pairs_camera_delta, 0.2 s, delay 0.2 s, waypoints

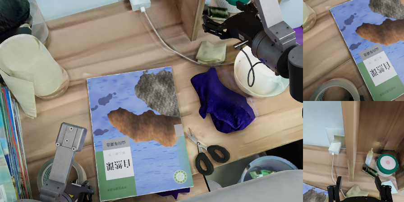R 149 -179 773, -36 -52 78, 90 -41 14, 70. L -154 180 815, 9 -4 99, 97 24 -8, 15. Camera 865, 0 -33 -94

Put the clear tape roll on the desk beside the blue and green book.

L: position x=+0 y=+3 z=+3 rotation rx=-0.5 ry=+0.0 rz=-0.1 grip=+25
